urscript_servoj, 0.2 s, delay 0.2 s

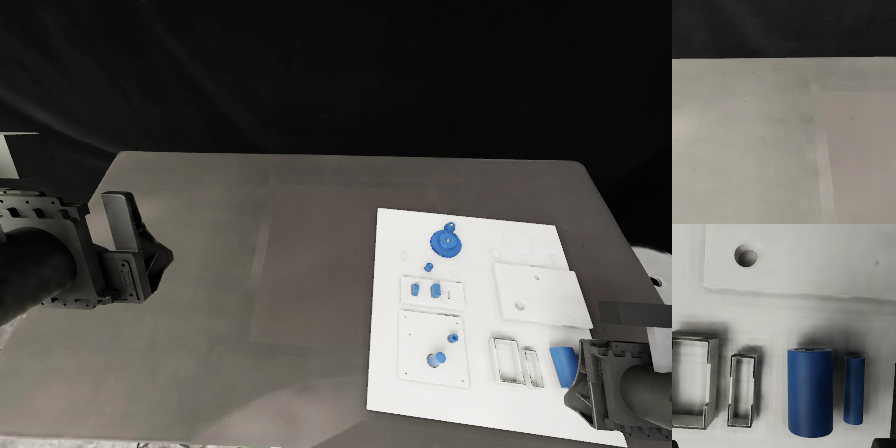R joints -26 75 48 -47 -8 -22, 207 -341 62, 31 0 -95, -5 -100 -1, 33. L joints -1 72 73 -40 1 0, 344 243 236, 78 -3 -62, -3 -100 1, 74. Camera 212 8 533, 52 1 -85, 1 -100 0
servoj([-0.4484, 1.3043, 0.8452, -0.8261, -0.1335, -0.3776]) # right
rq_move(141) # right
servoj([-0.0194, 1.2499, 1.2700, -0.6920, 0.0130, 0.0044]) # left
rq_move(0) # left

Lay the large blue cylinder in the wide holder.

servoj([-0.4515, 1.3096, 0.8533, -0.7952, -0.1420, -0.3786]) # right
rq_move(142) # right
